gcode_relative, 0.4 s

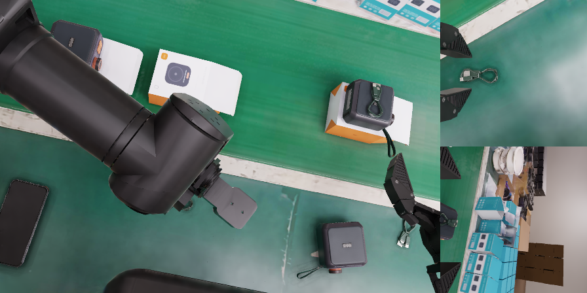R 376 -354 255, 94 23 -26, 25 -97 3, 108. L 247 17 72, 0 1 -100, -88 48 0, 45. Camera 159 35 845, 23 -10 -97, 19 -97 15

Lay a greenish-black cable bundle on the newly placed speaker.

T2 G91 G1 X-1.1 Y-1.3 Z-14.2 A-0.1 B0.0 C0.0 S44.5
